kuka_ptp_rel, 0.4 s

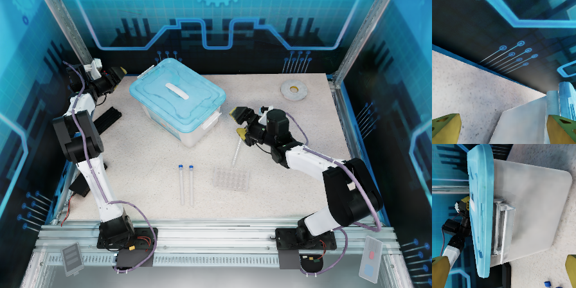R joints 23 87 42 24 -24 75, 370 -68 178, 62 72 -31, -12 -31 -94, 89. L joints 21 135 106 0 51 -32, 613 397 155, 79 -53 -31, -11 -61 78, 65. Camera -169 0 953, 50 0 -87, 0 -100 0

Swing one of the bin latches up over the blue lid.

R: PTP_REL {A1 5.85, A2 9.73, A3 2.24, A4 13.13, A5 3.67, A6 7.20}
R: GRIP(89.4)
L: PTP_REL {A1 0.18, A2 10.07, A3 3.78, A4 12.83, A5 5.14, A6 2.06}
L: GRIP(65.9)
